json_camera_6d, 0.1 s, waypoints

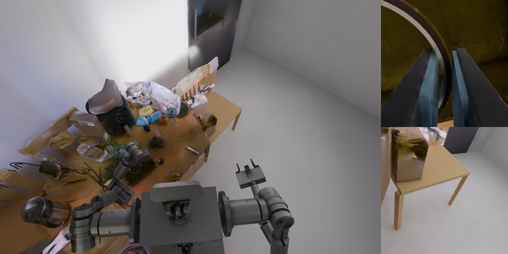R 346 235 1224, -8 -60 80, 93 -34 -16, 82. L -333 253 1291, 0 52 86, 90 -37 22, 7. Camera 1335, -1 -51 -86
{"right": {"position": [0.346, 0.235, 1.224], "rotation": [-0.365, -0.727, -0.582, 0.927, -0.340, -0.157], "gripper": 0.082}, "left": {"position": [-0.333, 0.253, 1.291], "rotation": [-0.429, -0.775, 0.465, 0.903, -0.366, 0.224], "gripper": 0.007}}

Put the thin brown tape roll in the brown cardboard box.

{"right": {"position": [0.347, 0.236, 1.226], "rotation": [-0.366, -0.728, -0.580, 0.927, -0.340, -0.158], "gripper": 0.082}, "left": {"position": [-0.330, 0.267, 1.320], "rotation": [-0.420, -0.778, 0.468, 0.908, -0.359, 0.217], "gripper": 0.000}}
